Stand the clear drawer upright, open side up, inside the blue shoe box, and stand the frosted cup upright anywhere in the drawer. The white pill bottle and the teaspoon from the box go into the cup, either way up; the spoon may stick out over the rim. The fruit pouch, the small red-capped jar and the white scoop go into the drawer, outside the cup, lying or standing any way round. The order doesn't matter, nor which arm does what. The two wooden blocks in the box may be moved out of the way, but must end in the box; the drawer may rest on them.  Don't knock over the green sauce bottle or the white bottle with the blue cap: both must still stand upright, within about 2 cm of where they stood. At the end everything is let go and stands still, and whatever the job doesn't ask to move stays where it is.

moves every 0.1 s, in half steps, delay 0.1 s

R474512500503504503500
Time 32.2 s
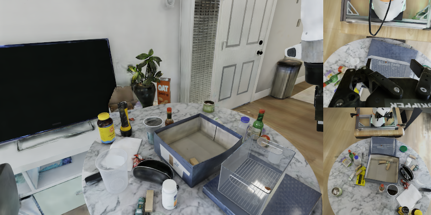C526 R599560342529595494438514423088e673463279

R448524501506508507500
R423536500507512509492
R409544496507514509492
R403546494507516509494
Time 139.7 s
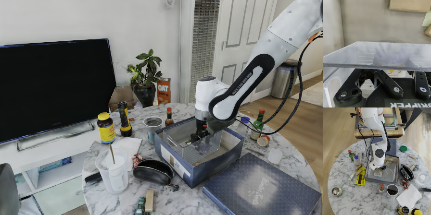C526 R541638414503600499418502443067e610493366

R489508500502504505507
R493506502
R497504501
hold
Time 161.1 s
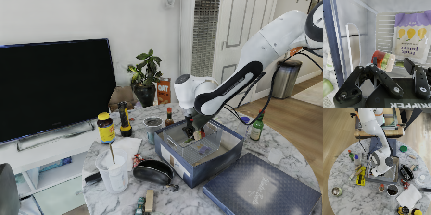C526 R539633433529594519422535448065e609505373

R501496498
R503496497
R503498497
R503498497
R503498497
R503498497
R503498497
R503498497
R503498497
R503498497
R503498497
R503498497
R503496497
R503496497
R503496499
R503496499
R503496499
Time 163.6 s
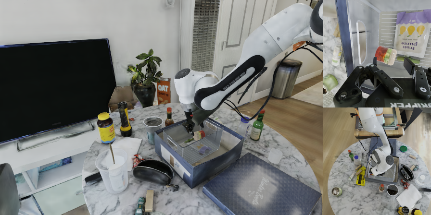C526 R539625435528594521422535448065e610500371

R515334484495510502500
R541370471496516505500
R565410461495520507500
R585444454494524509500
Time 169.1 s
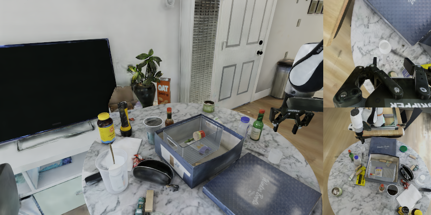C526 R620605397501600500403501524065e637455319

R500574500500498500500
R499596502500496500500
R494598500
R492600499
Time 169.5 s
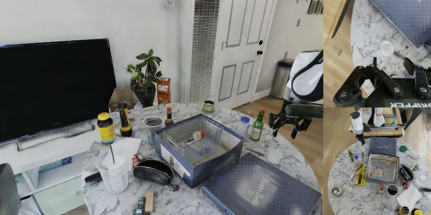C526 R621613397502600500402502522065e639457328

R490594503499500504500
R488574504
R483566504
R481556503
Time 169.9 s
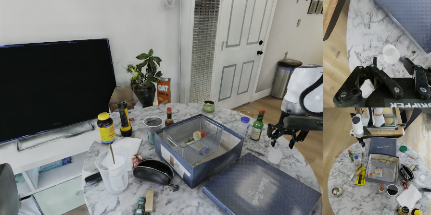C526 R622624397501600499402502521065e644462343

R484548502
R487540501
R487534499
R489530500
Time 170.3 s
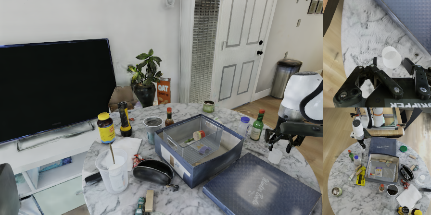C526 R621630397501600499402501522065e644466351

R489528500
R490528498
R490528498
R490524498
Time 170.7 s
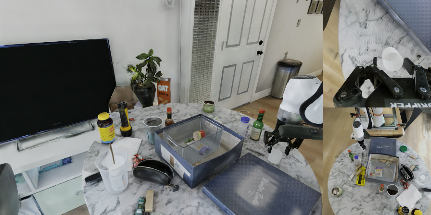C526 R621634397501600499402501522065e643469354

R490518498
R490514498
R492508499
R493506497
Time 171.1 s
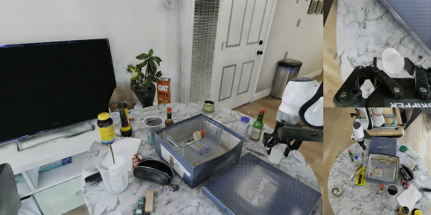C526 R621636397501600498402501522065e642470356

R493506497
R493506497
R493506495
R495504496
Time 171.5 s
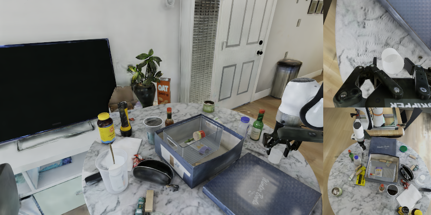C526 R621636397501600499402501522065e642471356

R496502499
hold
hold
hold
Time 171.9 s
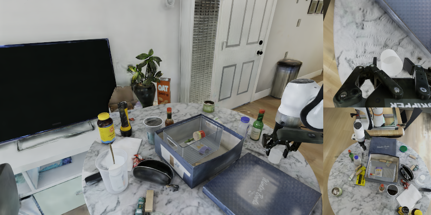C526 R620637397501600499402501522065e641471357

hold
R502498501502500501460
R500498500502500501460
R501500498500500500460
R500500496500500500460
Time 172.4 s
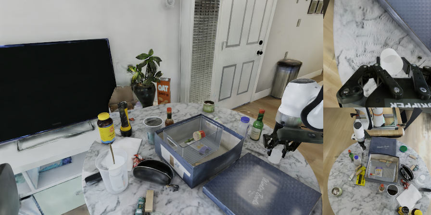C526 R620636397501600500402501522049e641471357

R500500496500500500460
R500500496500500500460
R500500496500500500460
R500500496
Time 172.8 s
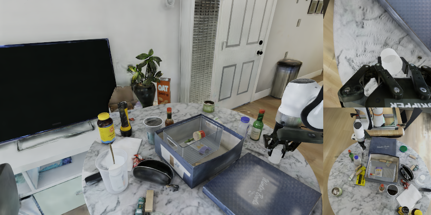C526 R620636397501600500402501522046e641471357

R500500496
R500500496
R500500496
R500500496
R500500496
R500500496
R500500496
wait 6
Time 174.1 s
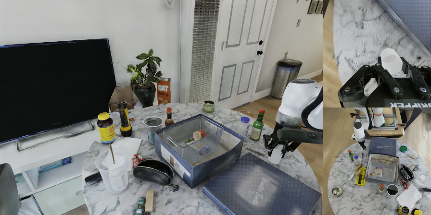C526 R620636397501600500402501522046e641471356

hold
R503472499
R503444499
R504398501
R513356510
R518330516504488491490
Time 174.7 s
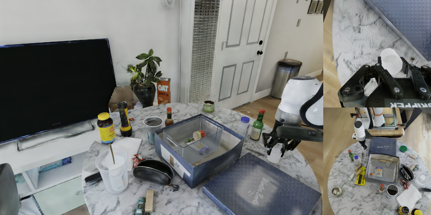C526 R616631396498600499403498523046e642467351

R520320510504476484490
R489334511506464479490
R455350517507458477490
R432388525506462479490
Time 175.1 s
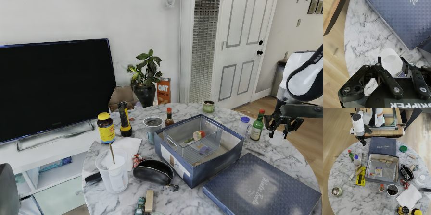C526 R615609398503600500401503513046e638457328

R417420532505466483490
R410444538503468486490
R433464534499478491490
R429476539498480493490
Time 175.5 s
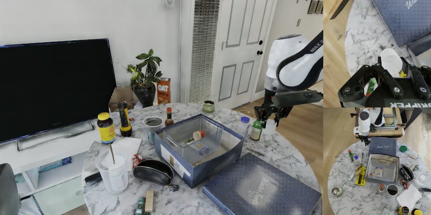C526 R604598400513599505401513495046e632455316

R419486541498480493490
R403490544497478492490
R416494538495484496490
R411494540495482496490
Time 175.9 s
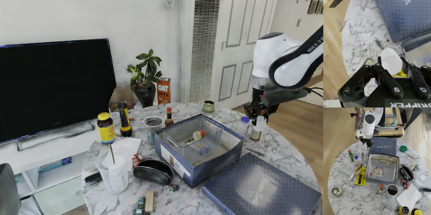C526 R594596403518598509403520484046e633456322

R408494543496480494490
R396492545497478492490
R413494536495484496490
R409494539495484496490
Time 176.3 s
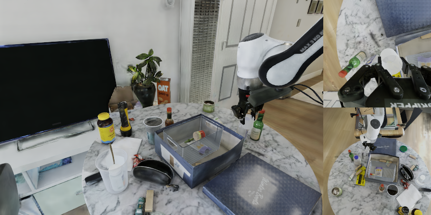C526 R583596407522597512407524474046e634459332

R408494541496480494490
R400492547497478490490e481546587
R417494540498484493490e480540572
R417496542498484493490
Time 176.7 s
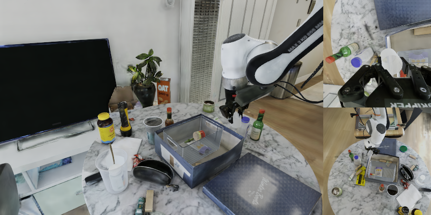C526 R572596410524596514411528464046e633463342

R421496542498484493490
R425494543497484492490
R428496540497486492490
R440496539498488495490
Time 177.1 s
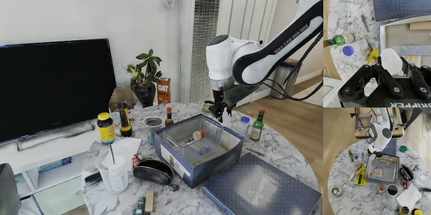C526 R562596413527595517416532456046e630467349

R449496536498490495490
R459494533497492497490
R465492529497492497490
R467492528497492497490
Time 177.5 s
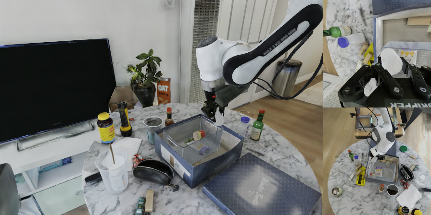C526 R555597415528594519419533452046e627471353

R470490527497492497490
R473490526497492497490
R473490526497492497490
R478490523497494497490
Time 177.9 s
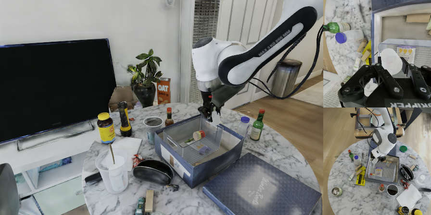C526 R552597416528594520420534450046e625473355

R483490521497496497490
R487490521
R492490520
R493490519
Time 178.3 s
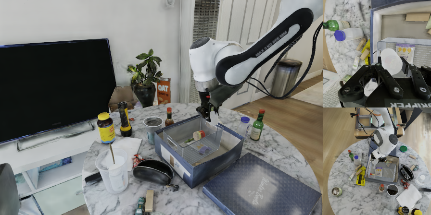C526 R550597417528594520421535449046e624474356

R493488519
R493490517
R494494510
R497498503
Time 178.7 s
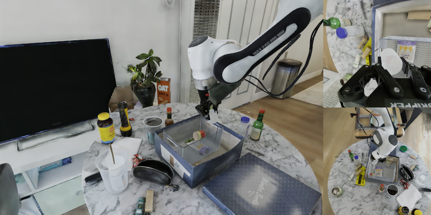C526 R550595419529594520422535448046e624475357

hold
R500502496
R501500496
R501498496
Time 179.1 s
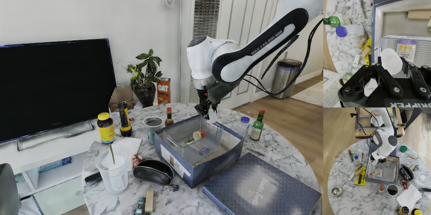C526 R549596420529594520422535448046e624475358

R501498496
R501498496
R501498496
R501498496
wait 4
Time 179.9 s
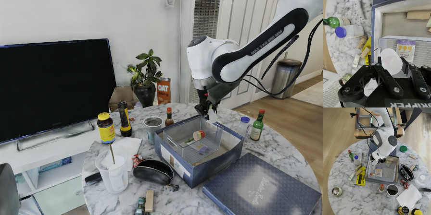C526 R549596419529594519422535448046e624476358

R503524499
R503552499
R503582499
R497604501
R492596503
R490600505
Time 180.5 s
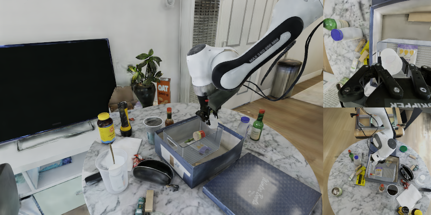C526 R551604418531593518423536448046e622479360

R486594507504500506490
R484586509504500506490
R481578510504500506490
R480568512504500506490
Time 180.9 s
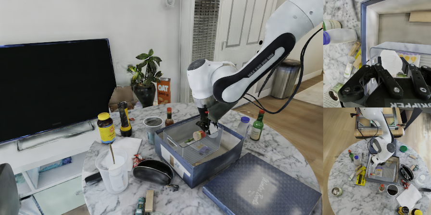C526 R552616418531593517423536447046e620484365

R480558512504500506490e479536520
R480548512506500507490e481528514
R480540512507500505490
R481534510507500505490
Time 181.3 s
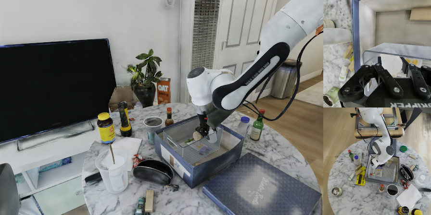C526 R552623418531594517423535447046e618488367

R481534510505500504490
R481536510504498506490
R483538510504498506490
R484536509504500506490
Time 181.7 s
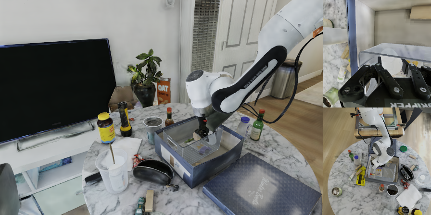C526 R552626418532593517423536447046e617490368

R484530509504500506490
R482524508506500507490
R482518508506500507514
R484516509506500507513
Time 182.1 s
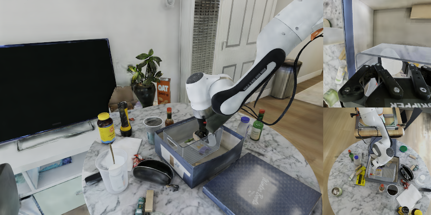C526 R552628418531593517423535447046e616491369

R484516509504500506513
R484516507504498506507
R487516506
R492512503
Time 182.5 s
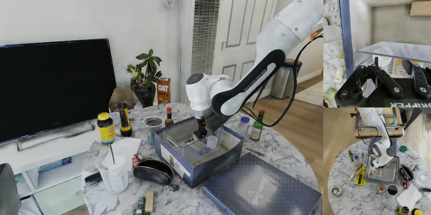C526 R550629419530594518423535447060e616491369

R497506503
hold
hold
hold
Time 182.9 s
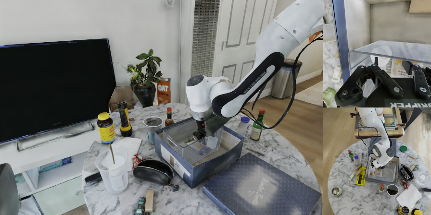C526 R550630419529594519422534447060e616493370

hold
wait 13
R501470498
R501444498
R503400497
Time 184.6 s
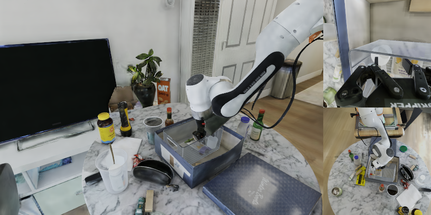C526 R549629420528594519422534448060e617492369

R509366493
R508346484496502499500
R506338479496504500500
R475362460492506503500
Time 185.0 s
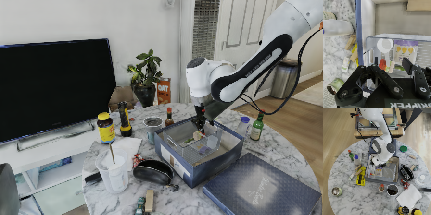C526 R547612421526595520421532448060e620484364

R446390442490508509500e497450443
R427432435487508510500e481476462
R421462434488506508500
R416480441488506508500
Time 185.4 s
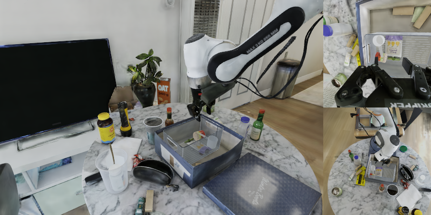C526 R539595415521596516418526449060e621476357

R436490460491506505500
R433496463491508507494
R426502460489510506494
R411506454487512510500
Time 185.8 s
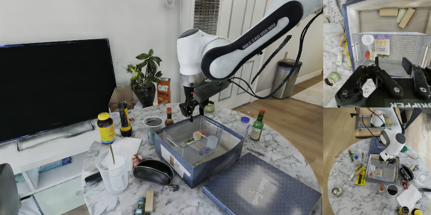C526 R529592408516598515417522449056e618476355

R425508462489510506500
R422510458486510507491
R418510457486512507491
R407508453486512509493
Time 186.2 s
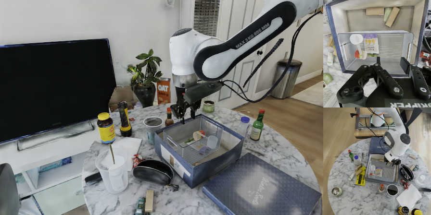C526 R519592403512599512415516450048e615478356

R425508462487510506500
R422510458486510507492
R418510457486510507492
R407510453486512509494e449542504
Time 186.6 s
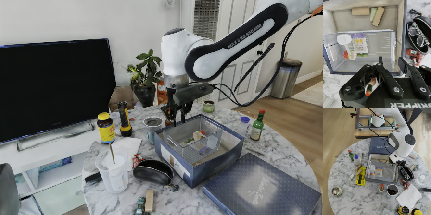C526 R509592398507599509413511452039e611482357

R425510462487510506500e454536501
R421510460489510506500
R417512461488510508500
R406512454487512510500
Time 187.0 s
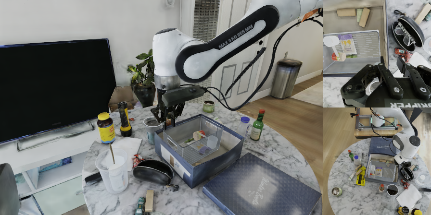C526 R499592392503600505412505453036e606485357

R423512465488510508500
R420514464490510509500
R414514462490510509500
R401514457487512510500
